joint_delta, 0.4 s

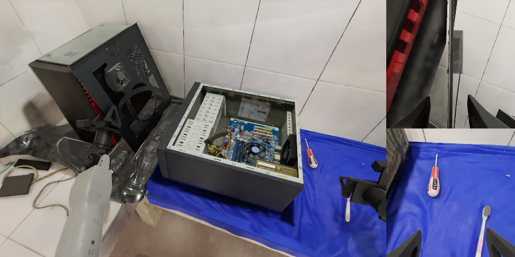R joints -12 -74 41 114 -82 -11 -32, 570 -375 141, 83 2 -56, 3 -100 0, 69. L joints -2 14 23 -89 45 -17 26, 608 520 233, 87 10 48, -8 -94 34, 40. Torso joints -318. Base. Head 14 46. Camera 142 71 724, 66 17 -73, 25 -97 0

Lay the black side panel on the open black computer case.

R500500500500500500500501 L500501501500497494502460 B500500500
